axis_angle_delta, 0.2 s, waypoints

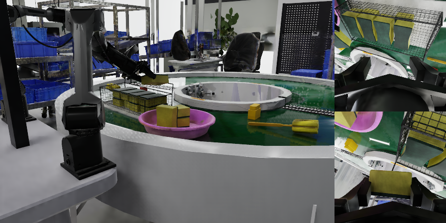R 406 -49 164, 81 -23 -54, 1 92 -38, 53. L 370 216 236, 50 -34 -79, 6 93 -37, 68. Camera -315 -960 327, 65 72 -25, 74 -67 0

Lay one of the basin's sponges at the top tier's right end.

right position: 0.5 2.6 1.1; rotation: 0.80 -0.58 -0.16 12.3; gripper: 3.6
left position: 0.0 0.0 -0.2; rotation: 0.67 0.67 -0.32 0.2; gripper: 6.9
